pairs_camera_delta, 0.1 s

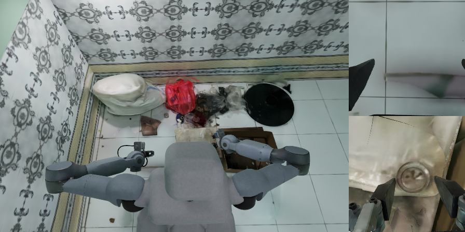R 298 213 1482, -8 19 98, 93 -33 15, 51. L -202 243 1368, 1 4 100, 100 -3 -1, 101. Camera 1557, -2 -45 -89

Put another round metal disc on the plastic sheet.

R: position x=+0 y=-2 z=+0 rotation rx=+0.1 ry=-0.2 rz=+0.2 | L: position x=+0 y=+0 z=+0 grip=-1
